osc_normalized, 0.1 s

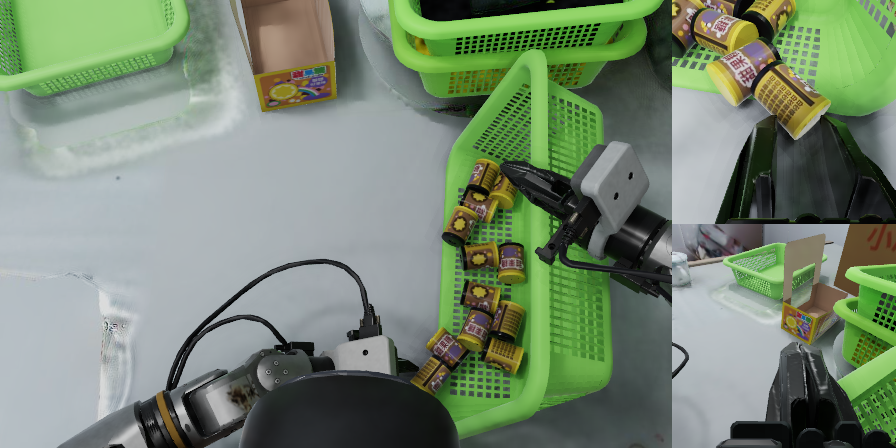R 318 -127 246, 62 75 -22, 78 -62 8, 0. L 176 -47 24, 11 -85 -51, -99 -12 0, 23. Camera 7 3 862, 39 4 -92, 2 -100 -3

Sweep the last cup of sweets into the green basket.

[0.000, 0.000, 0.000, 0.000, 0.000, 0.000, 1.00, -0.015, -0.062, 0.001, 0.004, 0.002, 0.087, 0.46]
